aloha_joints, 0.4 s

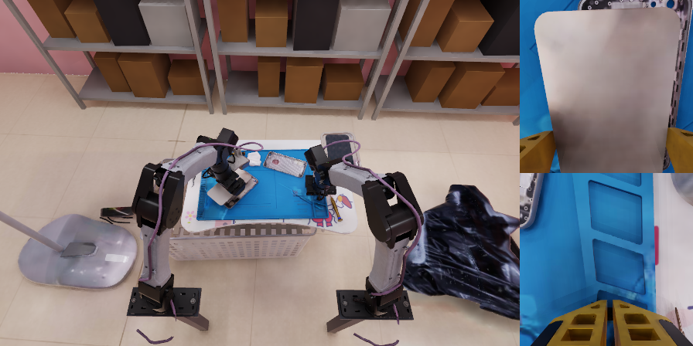R joints 22 112 70 -33 7 23, 379 -174 17, 29 -1 -96, -3 -100 0, 4. L joints -22 120 90 -53 4 19, 389 142 44, 10 -11 -99, -66 -75 2, 78. Camera -153 7 956, 54 2 -84, 2 -100 -2
[-0.386, 2.096, 1.569, -0.917, 0.067, 0.329, 0.83, 0.390, 1.952, 1.216, -0.569, 0.120, 0.410, 0.04]

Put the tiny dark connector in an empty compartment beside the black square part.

[-0.386, 2.101, 1.577, -0.913, 0.065, 0.328, 0.80, 0.369, 1.947, 1.244, -0.547, 0.147, 0.403, 0.00]
